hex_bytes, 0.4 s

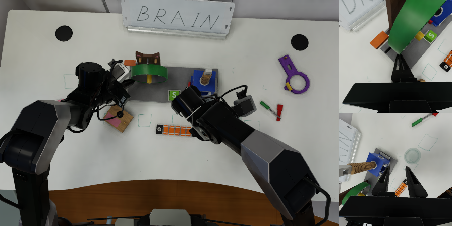R 146 833 155, 34 85 40, 39 26 -88, 44. L -120 896 251, 58 66 47, 65 -3 -76, 0. Camera 951, 0 99 17, 100 0 0

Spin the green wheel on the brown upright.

95F89C9116247C5AEC89C8008027FE8077FF802FFF
